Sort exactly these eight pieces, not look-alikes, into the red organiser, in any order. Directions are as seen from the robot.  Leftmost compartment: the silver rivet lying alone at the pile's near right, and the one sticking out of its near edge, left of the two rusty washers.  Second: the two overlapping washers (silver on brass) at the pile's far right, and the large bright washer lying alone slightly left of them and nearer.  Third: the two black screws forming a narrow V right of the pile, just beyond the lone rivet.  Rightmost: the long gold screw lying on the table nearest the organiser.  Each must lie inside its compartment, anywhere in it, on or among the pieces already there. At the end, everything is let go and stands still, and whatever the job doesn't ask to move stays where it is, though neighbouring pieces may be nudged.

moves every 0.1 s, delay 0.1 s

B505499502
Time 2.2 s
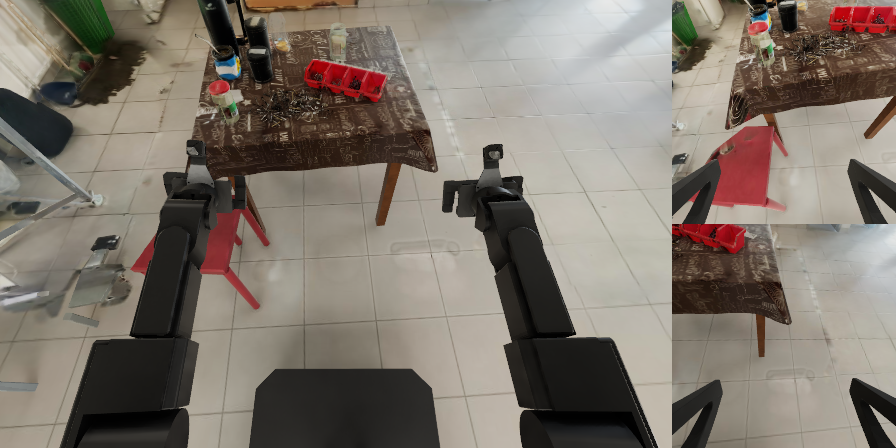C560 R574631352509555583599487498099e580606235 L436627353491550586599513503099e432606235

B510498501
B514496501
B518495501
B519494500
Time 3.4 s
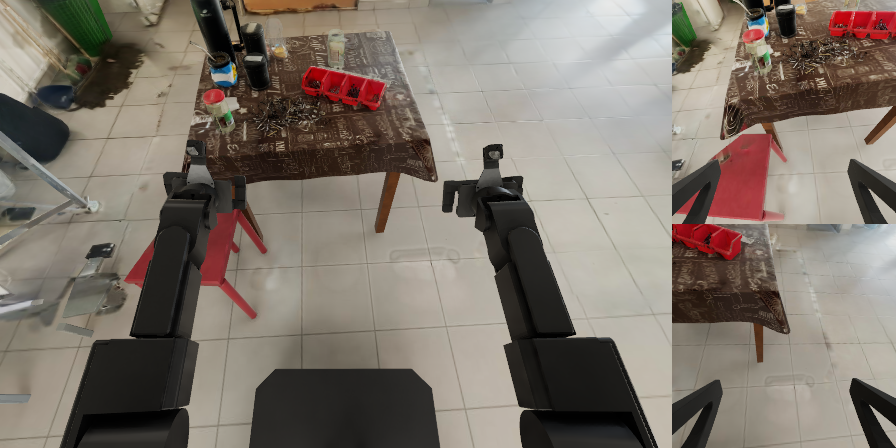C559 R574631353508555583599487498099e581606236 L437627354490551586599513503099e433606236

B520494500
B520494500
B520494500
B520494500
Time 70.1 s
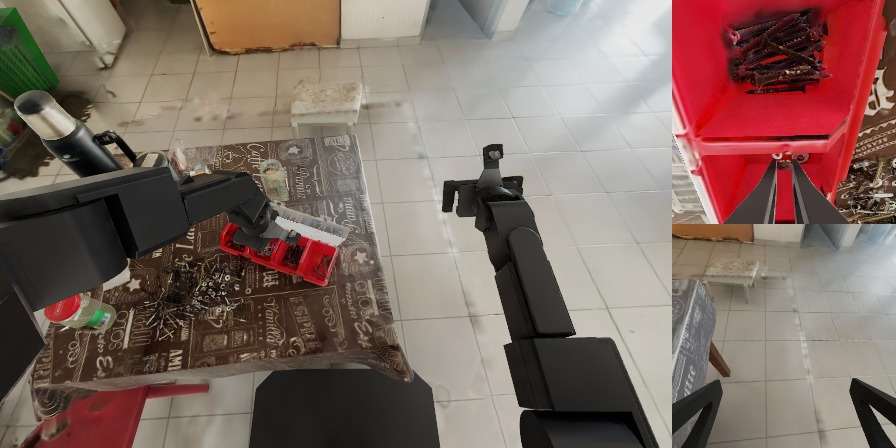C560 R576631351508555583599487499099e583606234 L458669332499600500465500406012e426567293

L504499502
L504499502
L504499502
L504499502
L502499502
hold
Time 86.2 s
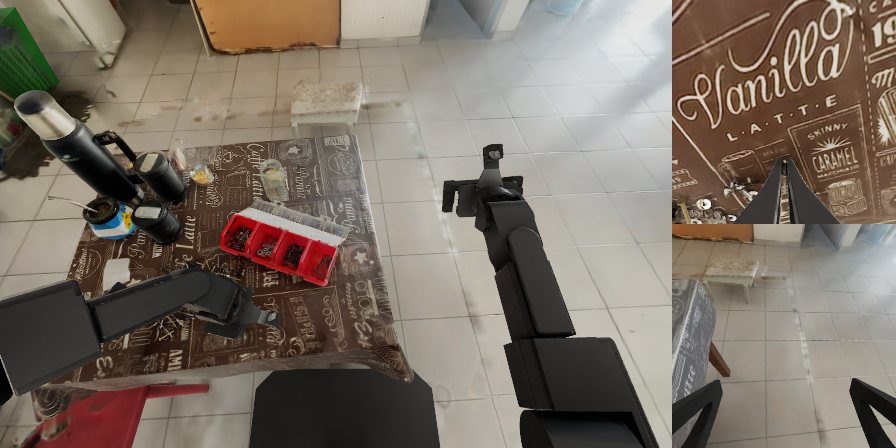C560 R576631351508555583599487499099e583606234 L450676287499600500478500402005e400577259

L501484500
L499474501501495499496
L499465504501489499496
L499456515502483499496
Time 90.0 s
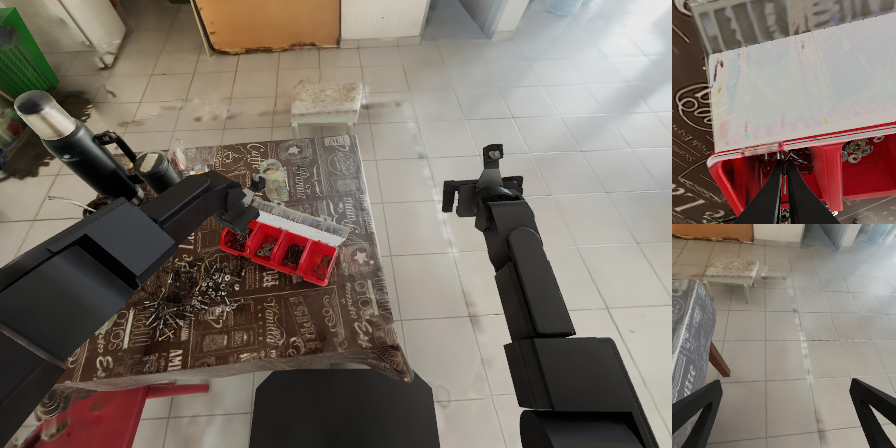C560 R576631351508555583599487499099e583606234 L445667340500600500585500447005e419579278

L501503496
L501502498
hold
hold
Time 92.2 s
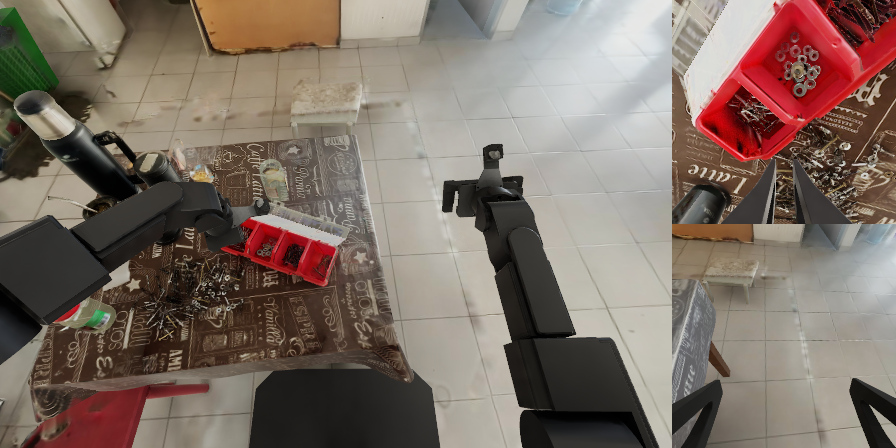C560 R576631351508555583599487499099e583606234 L444655326500599512534511407013e401572268

L496517470504530502500
L498525472503529503500
L500530474503529503500
L500527479501523502500
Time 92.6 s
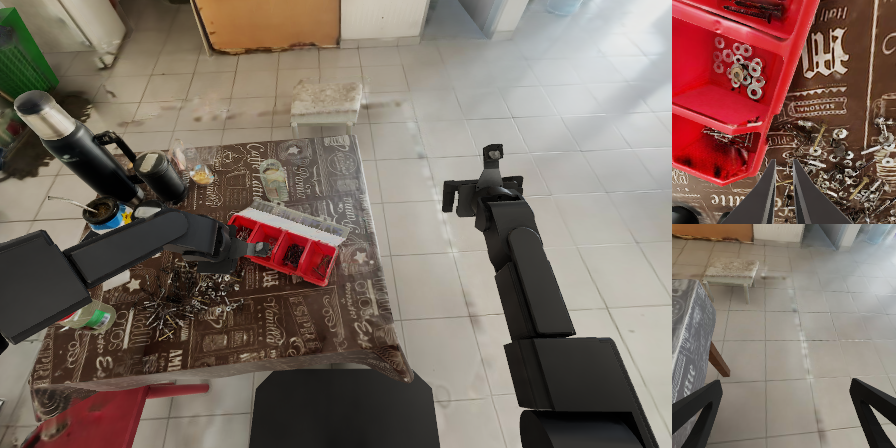C560 R576631351508555583599487499099e583606234 L444663318503598520491520402013e398569266

L499521484500516502500
L496514494501508502500e503505499
L499511494
L502508497
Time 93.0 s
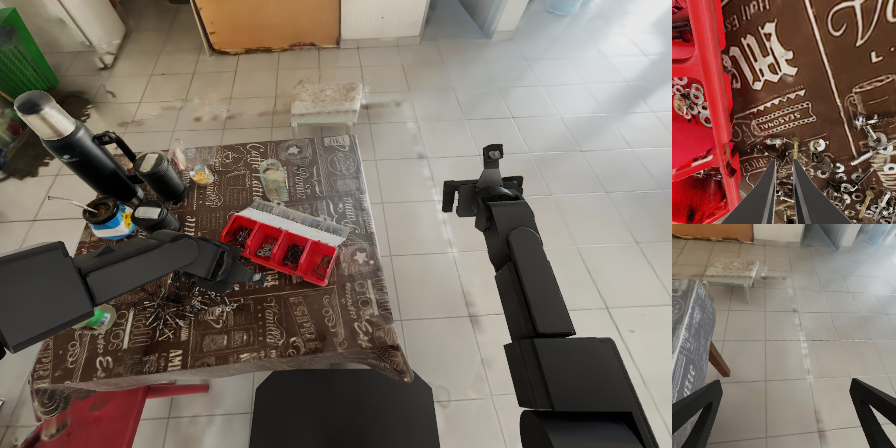C560 R576631351508555583599487499099e583606234 L444670313505598520471521407013e399570267

L501508495
L498505496
L498503497
L499502497
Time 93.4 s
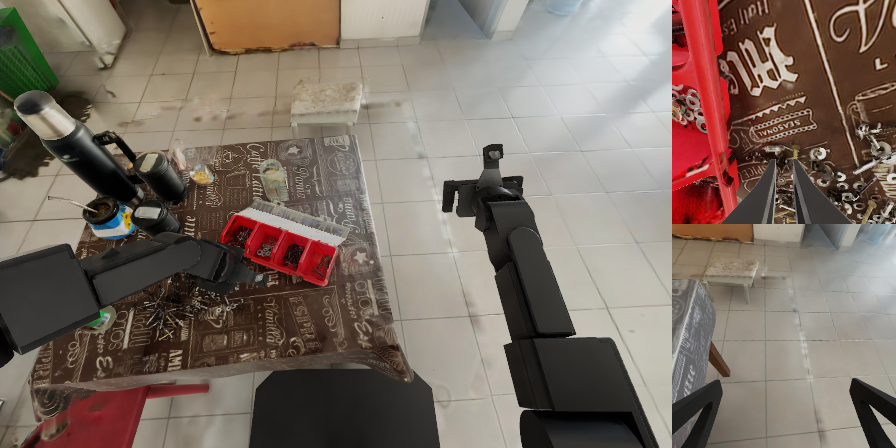C560 R576631351508555583599487499099e583606234 L444671313505598520471521406013e400571267

L499503497
L499503497
L499502497
hold
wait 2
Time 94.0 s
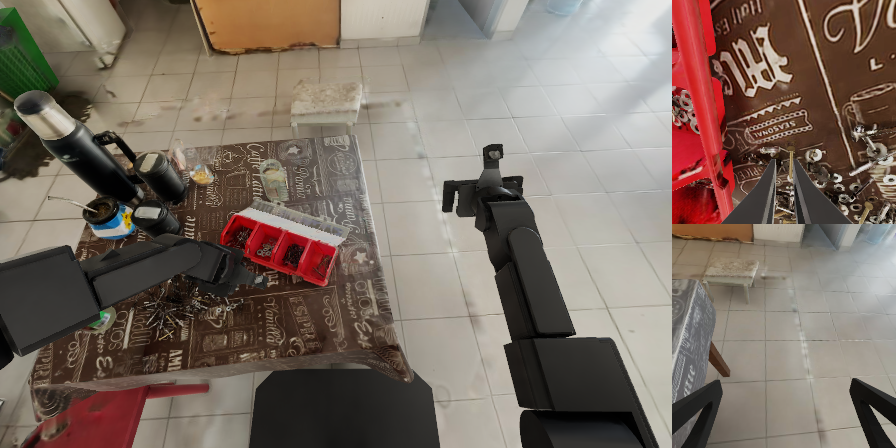C560 R576631351508555583599487499099e583606234 L444672312505598520471520406013e400572267

hold
L500502499
L501504499
L501505498
L501506498
L501505498
L501504498
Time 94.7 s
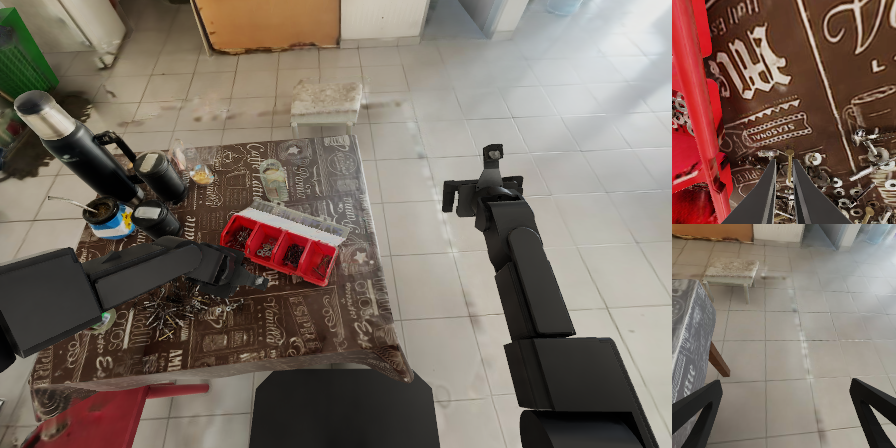C560 R576631351508555583599487499099e583606234 L444673312505598520471521406013e400572266

L501503499
L501502499
L501502500
hold
hold
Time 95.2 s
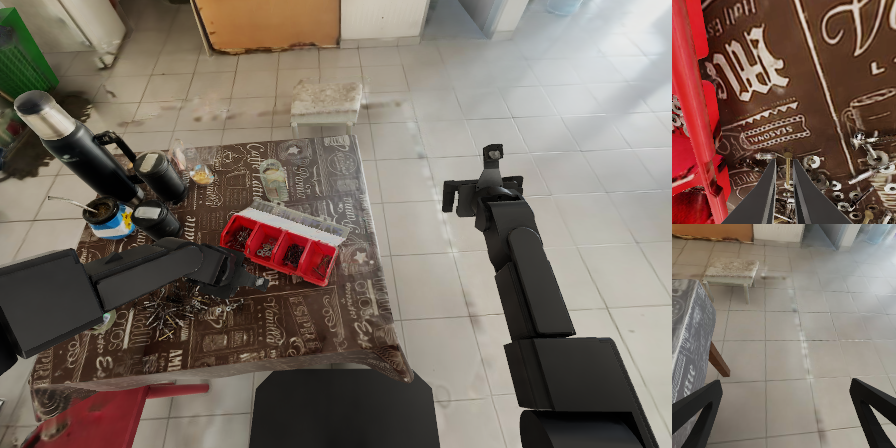C560 R576631351508555583599487499099e583606234 L444674311505598520472521406013e401573266

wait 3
L501501499
L501502499
L501503498
L501504498
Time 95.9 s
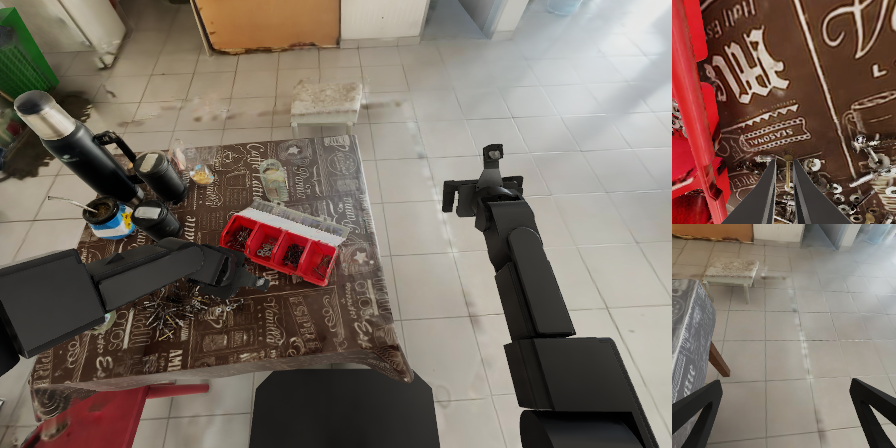C560 R576631351508555583599487499099e583606234 L445674312505598520472521406013e401573267

L500505498
L500505498
L500503498
L500502498
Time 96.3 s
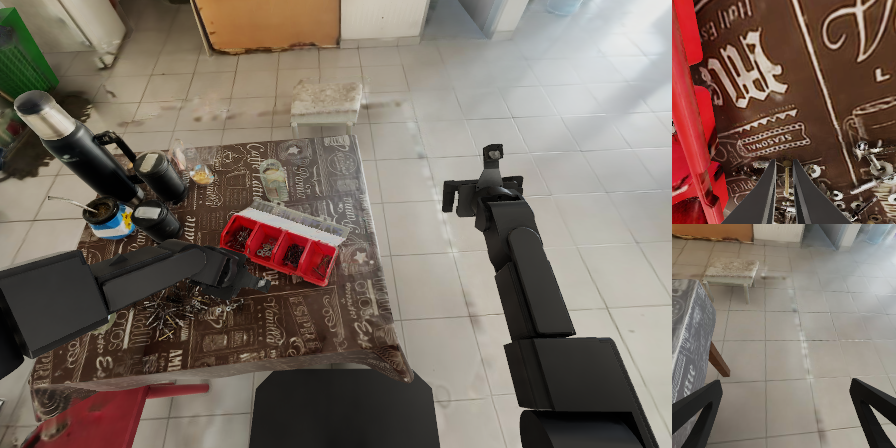C560 R576631351508555583599487499099e583606234 L445675311505598520472521406013e402574267

L500501498
L500501499
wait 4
L500501499500499500487
L500501499500499500487
hold
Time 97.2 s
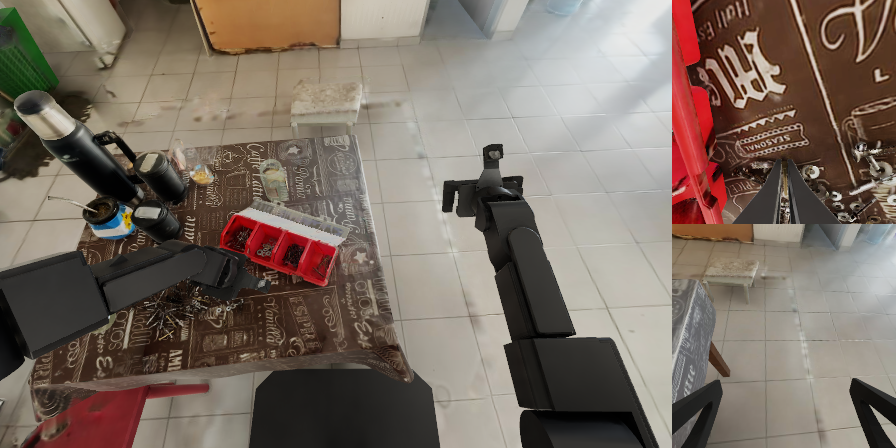C560 R576631351508555583599487499099e583606234 L445675311505598520472521406005e402574267

L500501499500500500495
L500501499500500500495
L500498499
L500496499
L500490500
L500485500
L500472503500494499495
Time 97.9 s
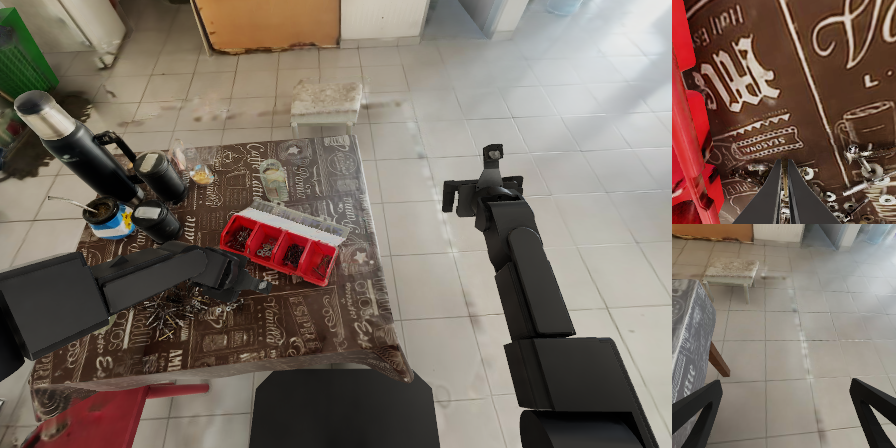C560 R576631351508555583599487499099e583606234 L446675310505598519471520406005e401574266

L495462506499487499495
L511452512500480498495
L529447514499474498495
L534463513500483496495
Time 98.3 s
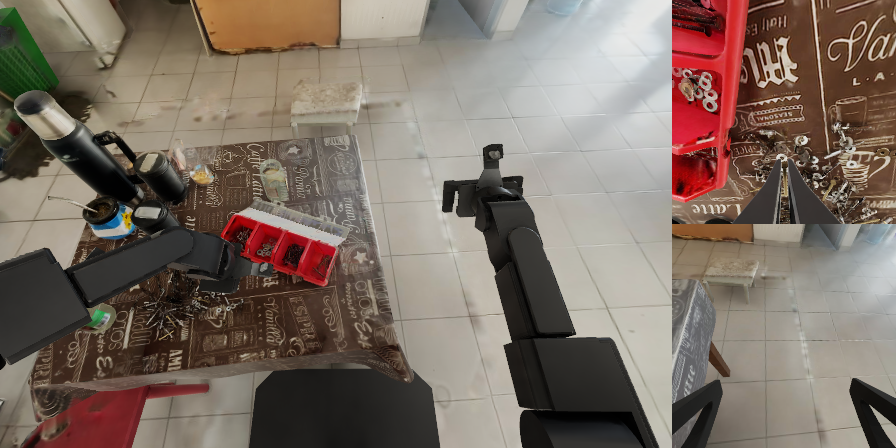C560 R576631351508555583599487499099e583606234 L446662310498599514497514401005e398572263

L533483513502493495495
L516495506501497498495
L505497503
L499496504
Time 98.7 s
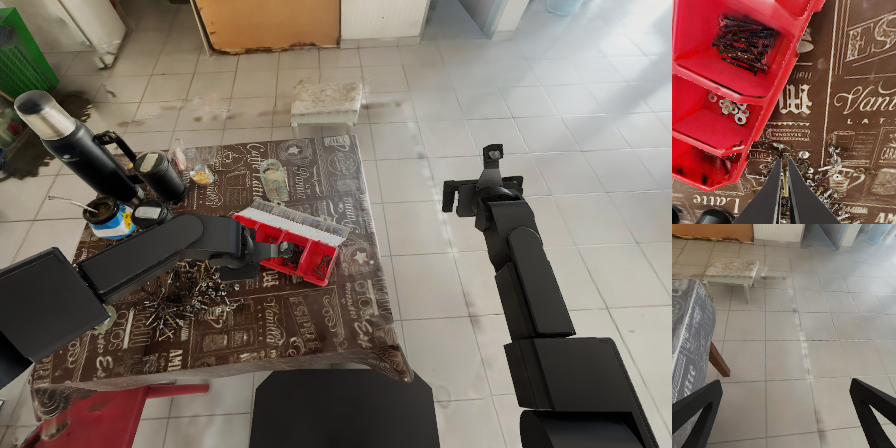C560 R576631351508555583599487499099e583606234 L456656312501599514508514401005e401576262

L499496505
L499496505
L499496505
L499496504
L498497504
L500498503
L500499501
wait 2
L506498502500497500495
L512498504500494500495
L526499506499491499495
L540500506497488497495
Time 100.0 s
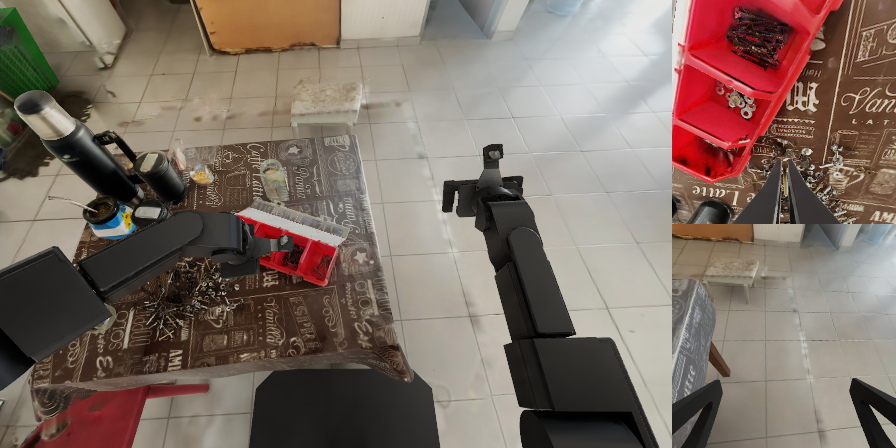C560 R576631351508555583599487499099e583606234 L457654314498599514516515402005e403577263

L556502510496480497495
L563505512495473498495
L571514509494472496495
L570522506493473496495
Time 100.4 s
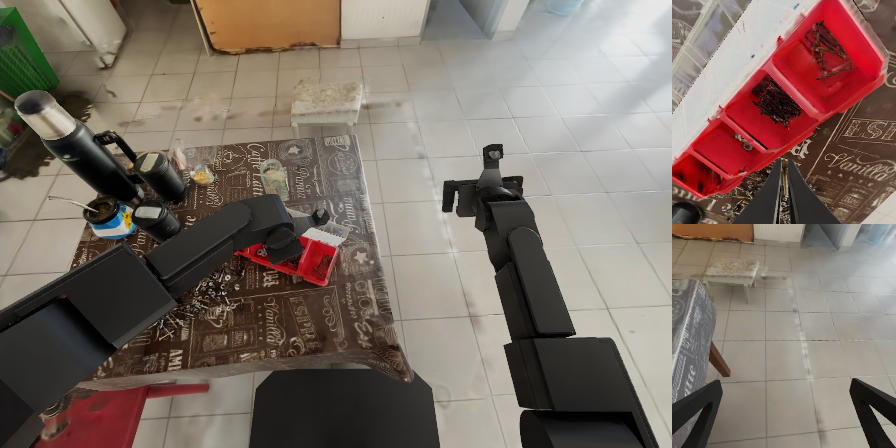C560 R576631351508555583599487499099e583606234 L478653321497599511547511412005e419587267

L542534501493472498495
L520541498493471499495
L501539493492476501495
L496533491493482501495
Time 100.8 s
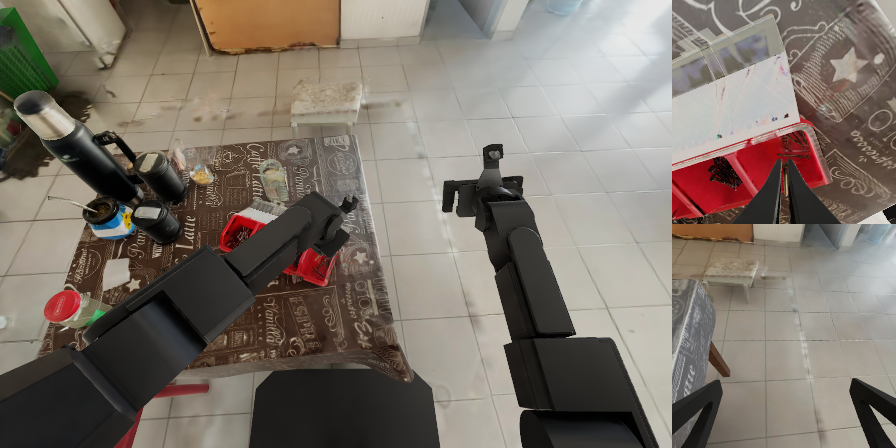C560 R576631351508555583599487499099e583606234 L495662324501600504578502437005e440595268

L500521494497491500495
L502516493
L501511493
L501508493e501500502
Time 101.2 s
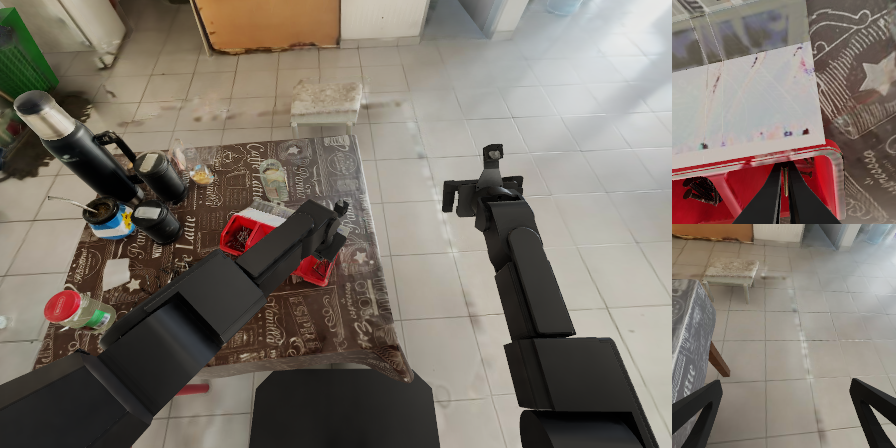C560 R576631351508555583599487499099e583606234 L494668324500600501585501447005e443596267

L503506494e501500502
L500505496
L498504497
L498504497
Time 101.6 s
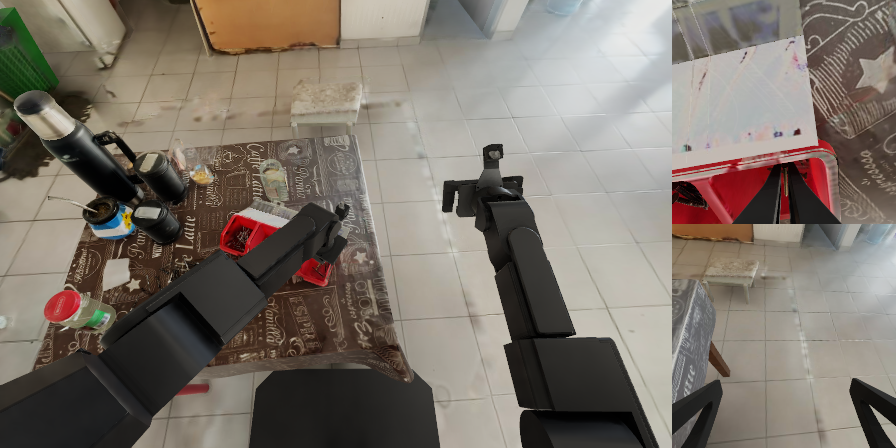C560 R576631351508555583599487499099e583606234 L495669322501600500585499447005e443596267

L498503499
L499502499
L499502499
hold
hold
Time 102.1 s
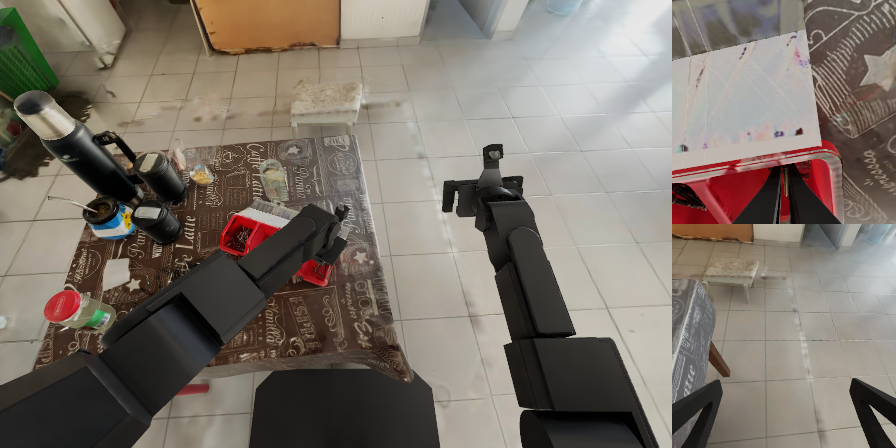C560 R576631351508555583599487499099e583606234 L494670322500600500585500447005e443596267

L500500500500501500514
L500500500500500500513
L500500500500500500511
hold
hold
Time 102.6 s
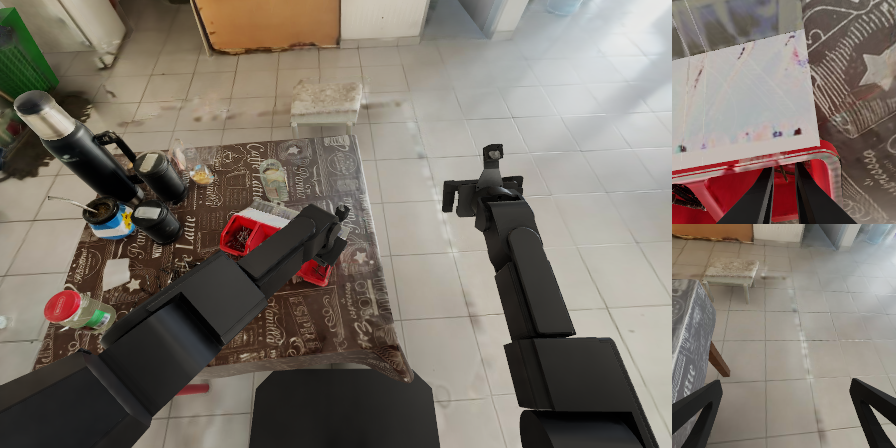C560 R576631351508555583599487499099e583606234 L494670322500600500585500447016e443596267

hold
hold
L501494500
L501488500
L502474502
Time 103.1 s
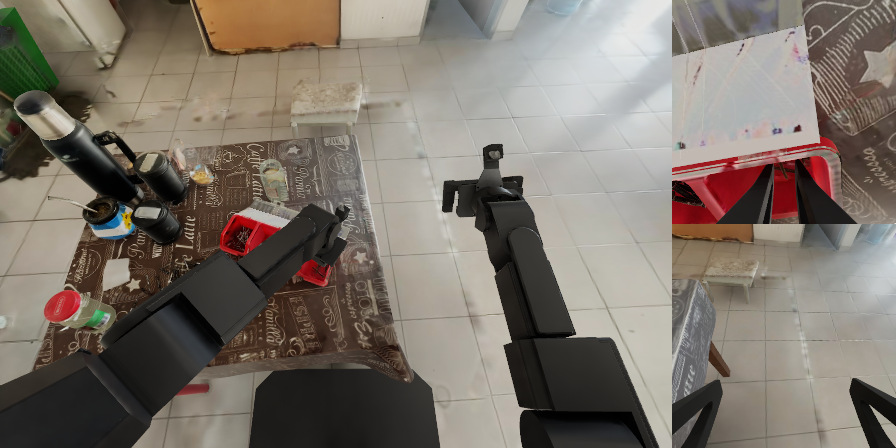C560 R576631351508555583599487499099e583606234 L495669321500600499585500447016e443596267

L499464504
L496453500
L495446495
L488451481503500498500e462491496
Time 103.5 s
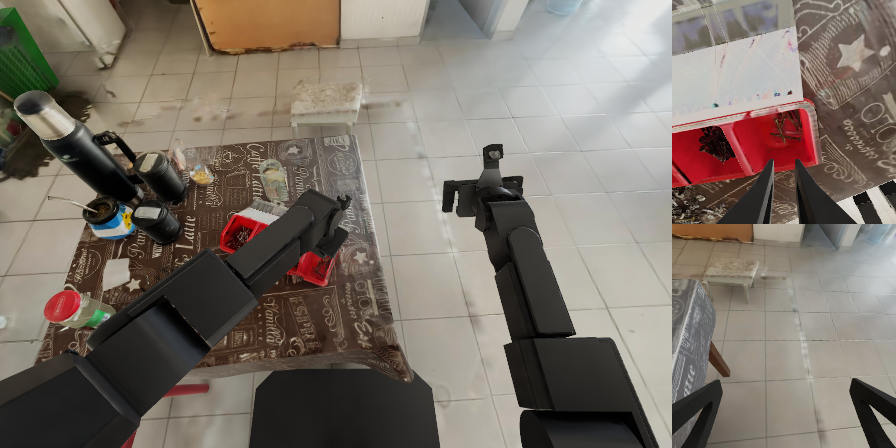C560 R576631351508555583599487499099e583606234 L494655320498600497584500446016e438595267

L482461467502501498500e446475507
L480477470502504501500
L487482488504504501500
L503488497502501497500e491492506
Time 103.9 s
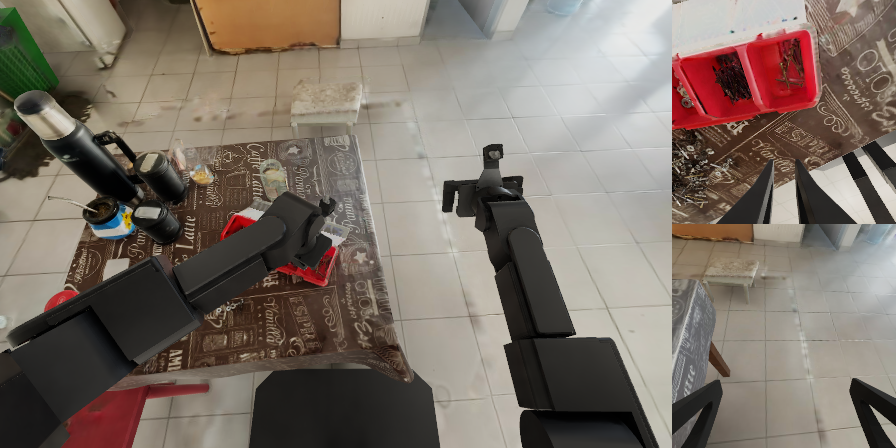C560 R576631351508555583599487499099e583606234 L486644309497600498585501447016e423589267

L503493499e495493507
L497496503
L497497503
L498497503
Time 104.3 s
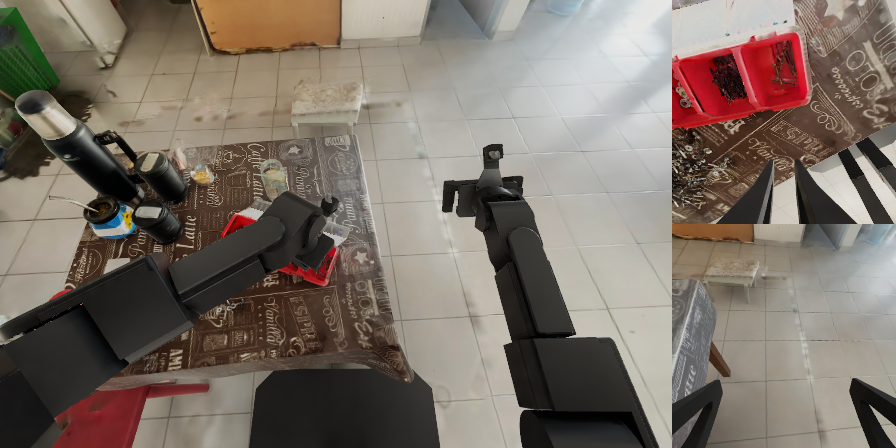C560 R576631351508555583599487499099e583606234 L488642308499600499584500446016e422588268

L498497503
L499497502
hold
hold
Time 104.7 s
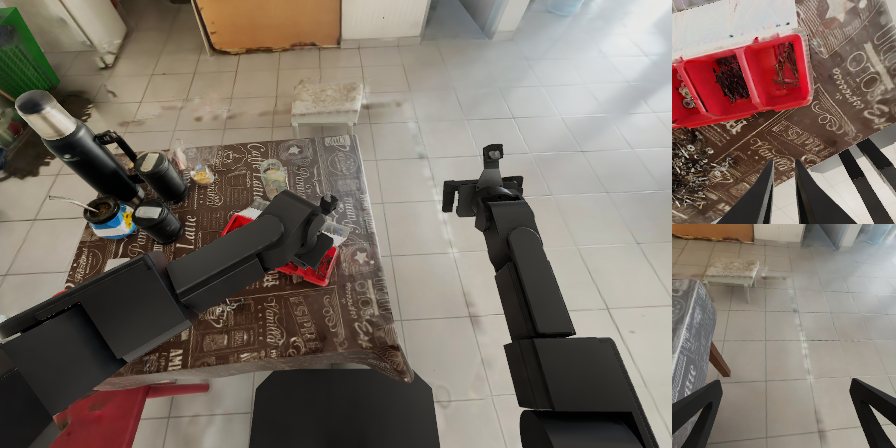C560 R576631351508555583599487499099e583606234 L487642309500600499584500446016e421588268

hold
hold
hold
hold
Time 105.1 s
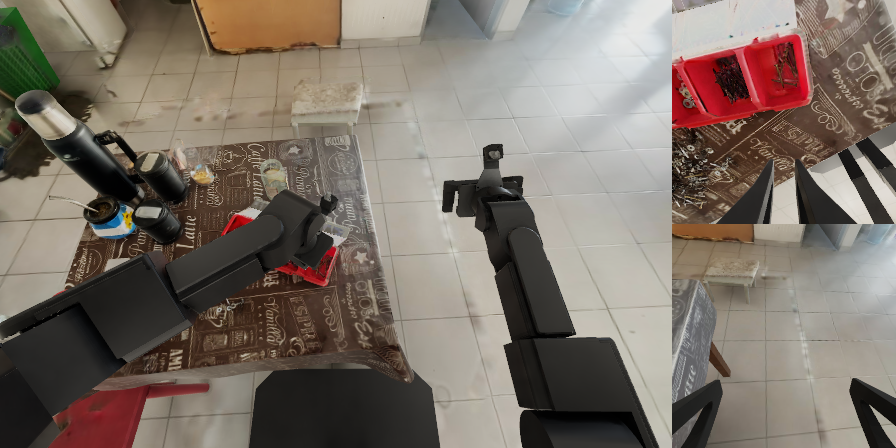C560 R576631351508555583599487499099e583606234 L487642309500600499584500446016e421588268

hold
hold
hold
hold
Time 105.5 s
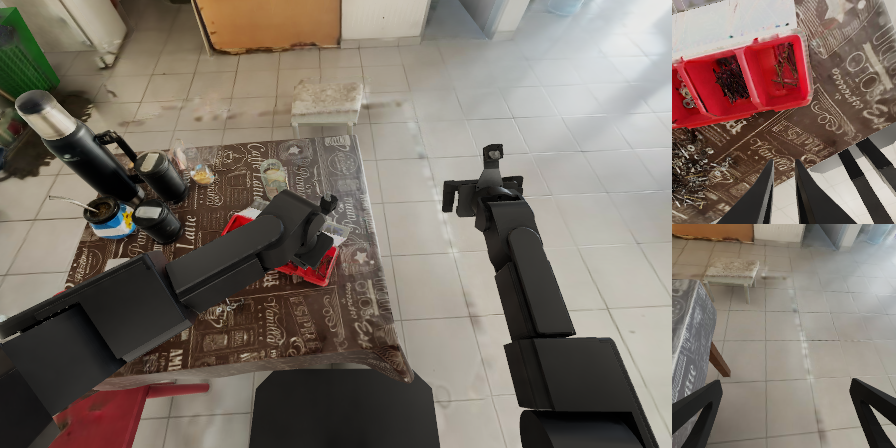C560 R576631351508555583599487499099e583606234 L487642309500600499584500446016e421588268

hold
hold
hold
hold
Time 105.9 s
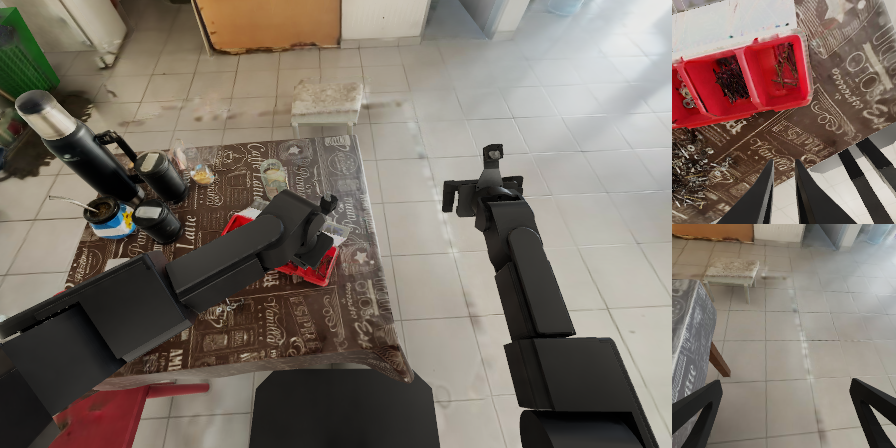C560 R576631351508555583599487499099e583606234 L487642309500600499584500446016e421588268

done
